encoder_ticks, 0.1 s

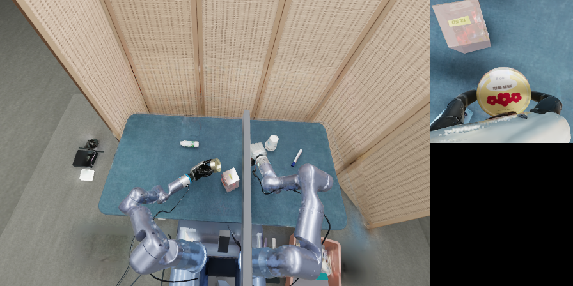R joints 84 -70 -1 -98 -2 51 -39, 498 -129 166, -1 19 -98, 96 26 4, 74, tips -1 85 131, -10 146 143, -21 78 98, -34 85 78, -49 82 68. L joints -45 -99 -5 -56 102 53 -124, 426 62 174, 2 -87 50, 85 -25 -46, 73, tips -11 79 134, 0 142 143, 12 80 93, 28 85 80, 45 83 72. Camera -24 42 1208, 50 2 -87, 7 -100 2
3005,1251,2034,929,2027,2626,1610,74,-1,85,131,-10,146,143,-21,78,98,-34,85,78,-49,82,68,1531,923,1995,1413,3203,2656,637,73,-11,79,134,0,142,143,12,80,93,28,85,80,45,83,72

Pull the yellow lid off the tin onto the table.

3007,1208,2019,969,2033,2635,1595,52,-1,84,132,-10,145,143,-21,78,98,-34,85,78,-49,82,68,1531,923,1995,1413,3203,2656,637,52,-11,79,135,0,141,143,12,80,93,28,85,80,45,83,72
